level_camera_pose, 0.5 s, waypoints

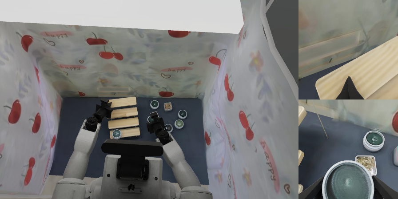R 33 1358 471, -30 61 73, 93 1 37, 63. L -232 1268 547, 36 48 80, 91 -1 -41, 0. Camera 1486, 1 91 41, 100 -1 0
R508840368470561573593501537063 L442817387536548580591499459000

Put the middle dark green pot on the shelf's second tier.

R492833360478565573596500528023 L442818386534549580592500460000
